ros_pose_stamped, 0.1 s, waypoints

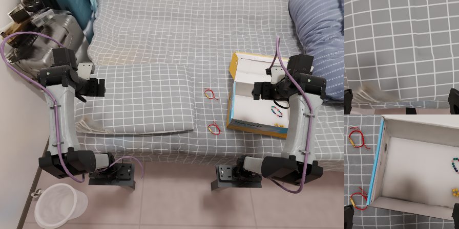R 273 -358 310, 49 -2 -87, -2 -100 1, 90. L 275 355 304, 45 2 -89, 1 -100 -2, 90. Camera -153 29 924, 46 -1 -89, 1 -100 2
right_pose: {position: {x: 0.2731, y: -0.3583, z: 0.3101}, orientation: {x: 0.967, y: -0.006, z: 0.254, w: 0.009}}
right_gripper: {position: 0.0896}
left_pose: {position: {x: 0.2746, y: 0.3552, z: 0.3040}, orientation: {x: -0.972, y: -0.001, z: -0.233, w: 0.008}}
left_gripper: {position: 0.0896}

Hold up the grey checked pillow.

right_pose: {position: {x: 0.2729, y: -0.3483, z: 0.3051}, orientation: {x: 0.967, y: -0.006, z: 0.254, w: 0.009}}
right_gripper: {position: 0.0819}
left_pose: {position: {x: 0.2798, y: 0.3453, z: 0.3040}, orientation: {x: -0.972, y: -0.001, z: -0.233, w: 0.008}}
left_gripper: {position: 0.0846}
